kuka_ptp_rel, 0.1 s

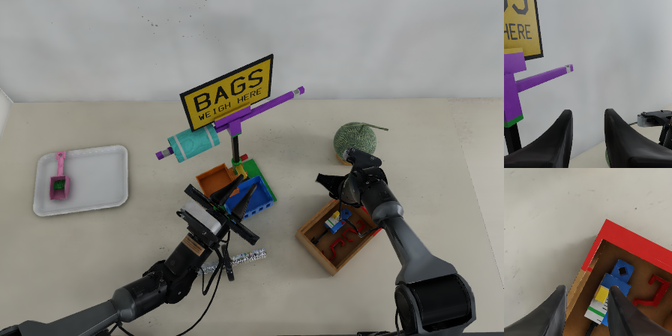R joints 12 94 -64 -3 46 38, 356 -247 133, 27 -2 -96, -41 -91 -10, 30. L joints -55 76 -38 -22 -46 24, 286 0 364, 76 -63 16, -62 -78 -9, 24. Camera -2 -7 1046, 43 -1 -90, -2 -100 0

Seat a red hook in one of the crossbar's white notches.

R: PTP_REL {A1 -0.64, A2 0.50, A3 1.13, A4 -1.24, A5 0.08, A6 3.71}
R: GRIP(31.0)
L: PTP_REL {A1 0.45, A2 0.06, A3 0.17, A4 2.23, A5 0.64, A6 2.01}
L: GRIP(23.8)
